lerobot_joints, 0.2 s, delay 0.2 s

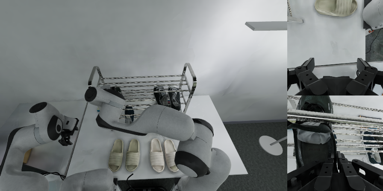R joints 40 10 19 -92 -34 106 18, 443 184 435, 47 -16 -87, 2 -98 20, 5. L joints 10 -53 18 -151 13 99 67, 244 452 368, 1 -3 -100, -100 6 -1, 85. Camera -81 -4 1135, 65 1 -76, -1 -100 -2
{"right_j1.pos": 39.6, "right_j2.pos": 10.4, "right_j3.pos": 19.4, "right_j4.pos": -91.5, "right_j5.pos": -34.0, "right_j6.pos": 105.6, "right_j7.pos": 17.8, "right_grip.pos": 6, "left_j1.pos": 9.7, "left_j2.pos": -53.0, "left_j3.pos": 17.9, "left_j4.pos": -151.0, "left_j5.pos": 12.7, "left_j6.pos": 98.9, "left_j7.pos": 67.0, "left_grip.pos": 100}

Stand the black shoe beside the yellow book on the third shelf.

{"right_j1.pos": 39.5, "right_j2.pos": 11.5, "right_j3.pos": 19.1, "right_j4.pos": -90.7, "right_j5.pos": -34.6, "right_j6.pos": 106.1, "right_j7.pos": 17.5, "right_grip.pos": 0, "left_j1.pos": 9.7, "left_j2.pos": -53.0, "left_j3.pos": 17.9, "left_j4.pos": -151.0, "left_j5.pos": 12.7, "left_j6.pos": 98.9, "left_j7.pos": 67.0, "left_grip.pos": 100}
